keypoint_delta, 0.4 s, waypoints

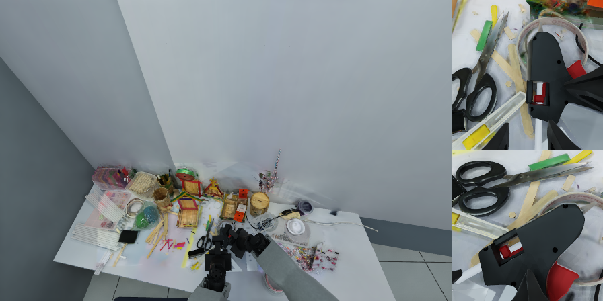R -5 956 307, -58 75 32, 49 0 87, 0. L -50 936 265, -1 70 71, 100 0 1, 30. Base. Camera 1002, -2 74 67, 100 2 0

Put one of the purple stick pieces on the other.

R508471494507507495507507495 L447460523496536458488535452 B500500500
